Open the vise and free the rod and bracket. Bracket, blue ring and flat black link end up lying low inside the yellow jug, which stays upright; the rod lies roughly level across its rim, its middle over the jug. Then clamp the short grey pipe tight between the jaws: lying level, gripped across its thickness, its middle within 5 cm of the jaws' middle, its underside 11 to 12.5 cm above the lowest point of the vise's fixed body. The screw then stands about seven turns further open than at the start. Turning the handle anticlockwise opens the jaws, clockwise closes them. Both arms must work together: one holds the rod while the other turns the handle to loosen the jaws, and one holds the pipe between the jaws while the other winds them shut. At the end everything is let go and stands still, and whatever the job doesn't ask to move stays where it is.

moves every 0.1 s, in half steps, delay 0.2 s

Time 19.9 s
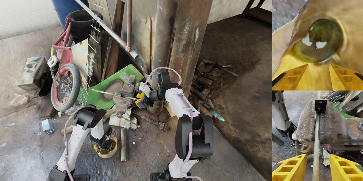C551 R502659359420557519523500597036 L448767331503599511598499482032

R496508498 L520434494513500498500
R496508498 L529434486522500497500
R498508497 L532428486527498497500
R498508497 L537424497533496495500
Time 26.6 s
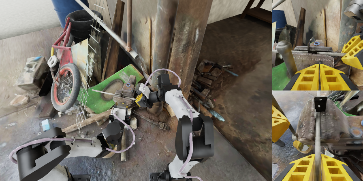C551 R502660358419556520525502597008 L484654350515498599599500485000

R496484491503496505494 L407528509493478500500
R496482491503496505494 L420538506490482499500
R496482491503496505494 L432540502491486497500
R496482491503496505494 L455528497494492494500
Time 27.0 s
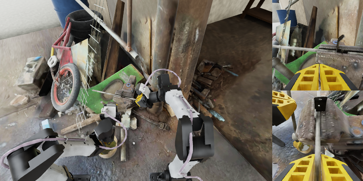C551 R502661358420556519525503597008 L470656354503500600600503497000

R496482491503496505494 L474518491497496495500
R496482491503496505494 L491506465
R497482492503496505494 L496502440
R497482492503496505494 L498472432493500497514
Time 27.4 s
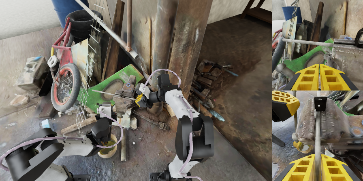C551 R502661358420556519525503597008 L464660355498503600600502502000

R496482493503496505494 L496442440491500497508
R496482493503496505494 L493414450492500488500
R496482493503498505494 L513398479486502483509
R496482493503496505494 L530398502476506482512
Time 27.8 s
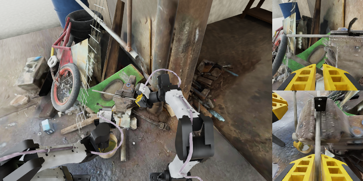C551 R502661358420556519525503597008 L464660346499510599599510500010

R497482492503496505494 L539412519469508480511
R496482493503496505494 L544428523466512475506
R496482493504496507494 L543448529463510477507
R496482493504496507494 L546466529459512482500
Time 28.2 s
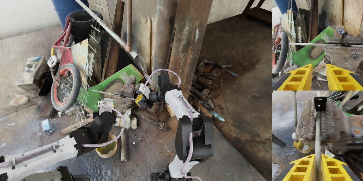C551 R502661358420556519525503597008 L467646346500530595599514496022

R496482493503496505494 L546474529456512484506
R497484492503496505494 L545474528456512484500
R496482493503496505494 L547474527457510486505
R496482493503496505494 L547476527455510487500
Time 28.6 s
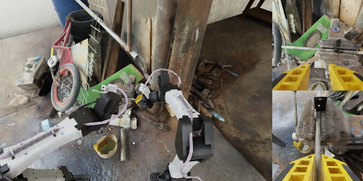C551 R502661358420556519525503597008 L472641351503553585599512489030

R496482493504496507494 L545480528456510488506
R496482493504496507494 L545480528456510488505
R496482493503496505494 L544488526457510490500
R497484492503496505494 L543494524462510490500
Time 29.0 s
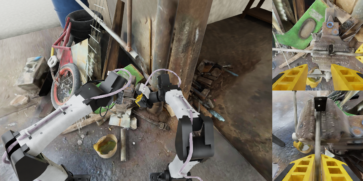C551 R502661358420556519525503597008 L477638357505574567598509482037

R496482493503496505494 L534498518472508490500
R496482493503496505494 L523506509484506491500
R496482493503496505494 L516508502493504493500
R496482493504496507494 L508510497
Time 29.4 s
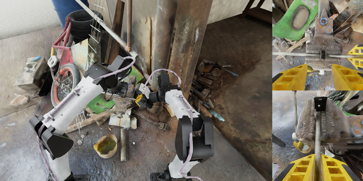C551 R502661358420556519525503597008 L481639362508586550598503478038

R496482493504496507494 L506514501
R496484493503496505494 L500522500
R496484493503498505494 L498532497
R497484495503498505494 L496528493495500503500
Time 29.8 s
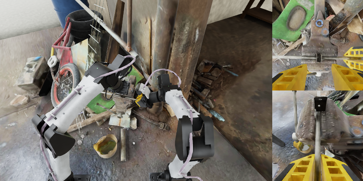C551 R502660358420556519525503597008 L484639363512586550597500477038

R496484493503496505494 L494518492
R496484493503496505494 L494510492
R496484493504496507494 L493506490
R496484493504496507494 L493506490
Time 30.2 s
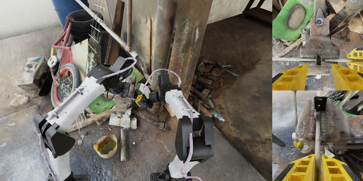C551 R502660358420556520525502597008 L484642363512586549597500477038

R496484493503496505494 L494506492
R496484493503496505494 L493504490
R496484493504496507494 L493504490
R496484493504496507494 L493504490
R496484493503496505494 L493504490
R496484493503496505494 L493504490
R497484495504496507494 L493504490
R496484493504496507494 L493504490
R496484493503496505494 L493504490
R496484493503496505494 L493504490
R496484493504496507494 L494500492
R496484493504496507494 L496494493
R496484493503496505494 L497492495
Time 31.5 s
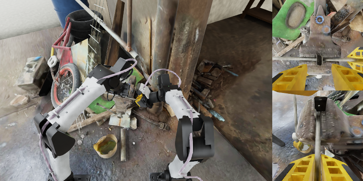C551 R502660358420556520525502597008 L484644363511587548597501477039

R496484493503496505494 L497492495
R496484493504496507494 L497492495
R496484493504496507494 L497492495
R496484493503496505494 L497492495
R496484493503496505494 L497492495
R496484493504496507494 L497490495
R496484493504496507494 L498490497
R496484493503496505494 L498492497
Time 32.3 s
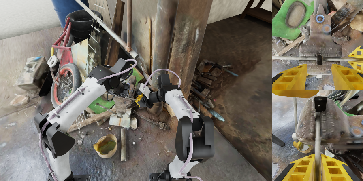C551 R502660358420556520525502597008 L483644363510587547597501477039

R496484493503496505494 L499496498
R497484495504496507494
R496484493504496507494
R496484493503496505494 L502516503
R496484493503496505494 L504532509
R497484495504496507494 L505546511
